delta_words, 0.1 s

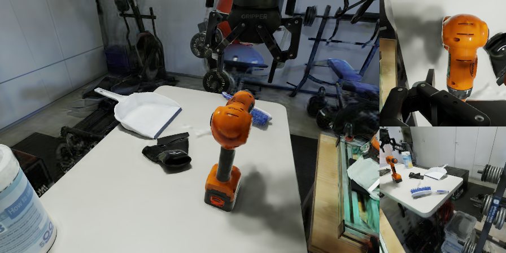R 103 140 374, 0 100 -1, -93 1 38, 87. Camera 437, 2 55 83, 100 -4 0

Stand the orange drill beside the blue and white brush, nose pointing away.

R down 23 away 2 tipaway 1 cw 1 open 1
